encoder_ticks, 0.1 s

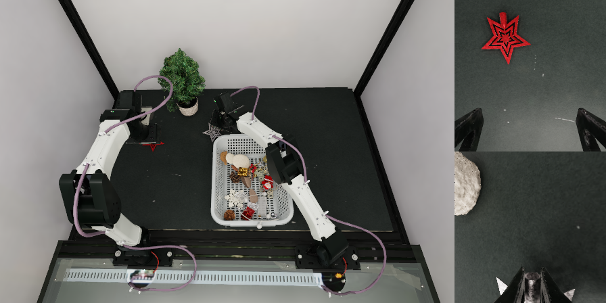R joints 34 154 138 -34 -5 46, 540 83 35, 48 43 -77, -3 -86 -50, 12. L joints 0 90 78 -55 0 0, 368 308 166, 39 0 -92, 1 -100 1, 72. Camera -182 -16 941, 54 4 -84, 2 -100 -4
2437,3804,3617,1661,1995,2572,12,2053,3071,2939,1421,2050,2046,72

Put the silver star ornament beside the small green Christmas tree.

2434,3811,3625,1657,2015,2567,0,2053,3071,2939,1421,2050,2046,72
